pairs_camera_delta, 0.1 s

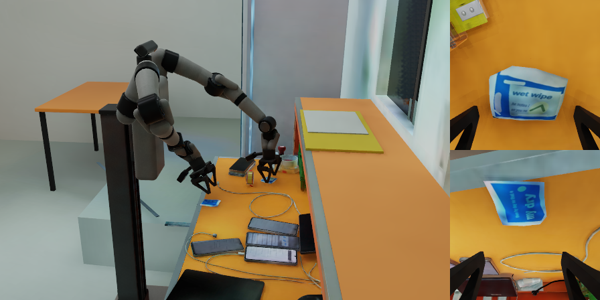R -56 149 1804, 49 86 16, 29 -33 90, 73. L 205 120 2029, 9 95 31, 45 -31 84, 89. Camera 828, 0 -94 -34

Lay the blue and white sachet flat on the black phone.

R: grip=+1 | L: position x=-2 y=+5 z=+2 rotation rx=-0.1 ry=+0.1 rz=+0.3 grip=+1
